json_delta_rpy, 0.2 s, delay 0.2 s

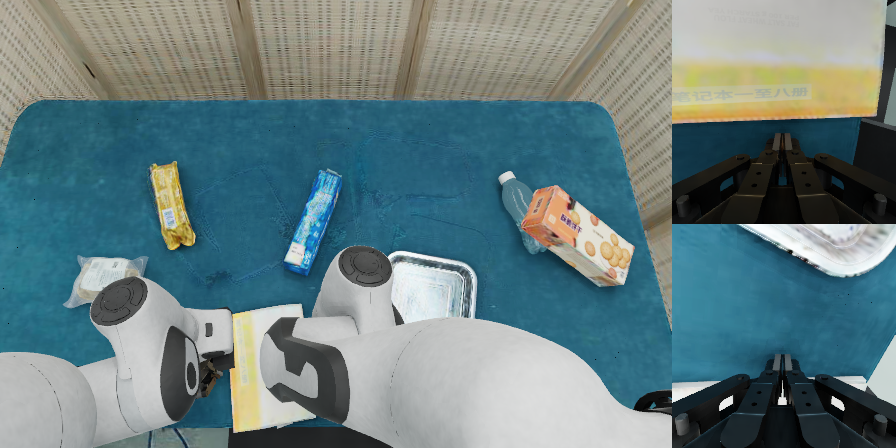R 307 13 27, -25 16 -96, -93 -31 19, 1. L 267 208 31, -18 -13 -98, -96 -21 20, 1. Camera 225 -7 880, 37 1 -93, 5 -100 1

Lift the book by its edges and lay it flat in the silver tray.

{"right": {"position": {"x": -1.0, "y": -1.3, "z": 1.3}, "rotation": {"roll": -0.1, "pitch": 0.1, "yaw": 0.0}, "grip": 0.00}, "left": {"grip": 0.00}}
